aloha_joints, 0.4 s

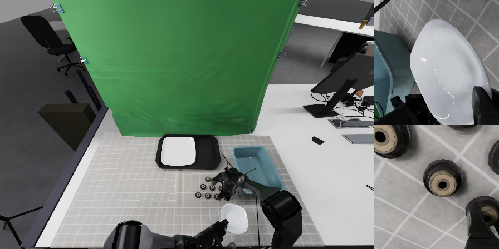R joints 25 105 -58 -1 54 -9, 262 -177 21, -10 -7 -99, 58 -81 0, 21. L joints -88 101 -50 96 22 -26, 106 -124 84, 40 -64 -66, -37 55 -75, 3. Camera -48 33 923, 69 1 -72, 0 -100 -2
[-1.532, 1.767, -0.876, 1.668, 0.376, -0.456, 0.03, 0.429, 1.825, -1.011, -0.022, 0.934, -0.157, 0.21]

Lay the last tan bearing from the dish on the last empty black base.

[-1.532, 1.767, -0.876, 1.668, 0.376, -0.456, 0.00, 0.424, 1.831, -1.018, -0.017, 0.944, -0.160, 0.39]
